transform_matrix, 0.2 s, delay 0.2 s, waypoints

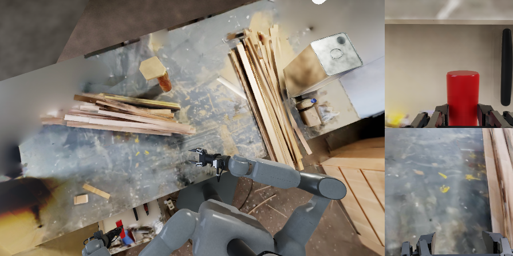R 277 282 236, -11 76 -64, 93 32 21, 58. L -354 602 -49, 3 -2 -100, 65 -76 4, 34. Camera 278 267 1185, 17 6 -98, 31 -95 0
right matrix: -0.361 0.925 -0.114 0.277 0.567 0.315 0.761 0.282 0.740 0.210 -0.639 0.236; gripper: 0.058
left matrix: 0.763 0.646 0.033 -0.354 0.646 -0.763 -0.018 0.602 0.014 0.035 -0.999 -0.049; gripper: 0.034

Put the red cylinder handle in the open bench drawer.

right matrix: -0.360 0.926 -0.113 0.277 0.566 0.314 0.762 0.283 0.741 0.211 -0.637 0.236; gripper: 0.059
left matrix: 0.780 0.626 0.010 -0.327 0.626 -0.780 -0.001 0.626 0.007 0.007 -1.000 -0.140; gripper: 0.000
